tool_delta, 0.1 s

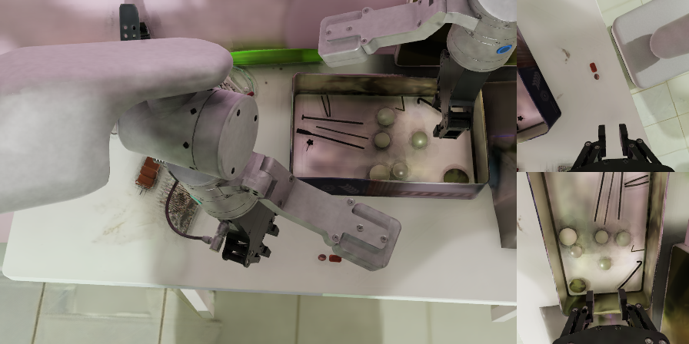R 178 622 316, 0 100 0, 6 0 100, 30. L -20 636 181, 18 98 -4, -37 3 -93, 17. Camera 708, -4 93 37, 100 4 0

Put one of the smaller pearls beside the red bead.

R500499501500500500499 L449516488497493523499
